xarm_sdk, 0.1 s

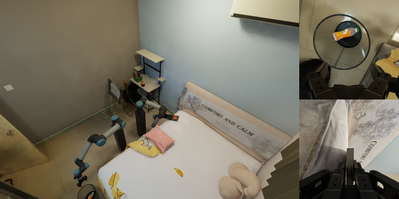R -357 -665 626, -66 -74 12, 18 0 98, 11. L -385 1046 509, -16 6 -99, 34 -94 -11, 76. Camera -1479 746 2666, 57 -47 -67, -65 -76 -1
right.set_servo_cartesian([-357.4, -664.7, 625.9, 82.9, 7.5, -43.0])
right.set_gripper_position(113)
left.set_servo_cartesian([-384.5, 1046.1, 508.9, -173.7, 7.4, 20.5])
left.set_gripper_position(761)

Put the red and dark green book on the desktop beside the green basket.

right.set_servo_cartesian([-357.5, -665.4, 637.2, 82.9, 7.6, -43.0])
right.set_gripper_position(0)
left.set_servo_cartesian([-384.5, 1046.1, 508.8, -173.8, 7.3, 20.5])
left.set_gripper_position(764)
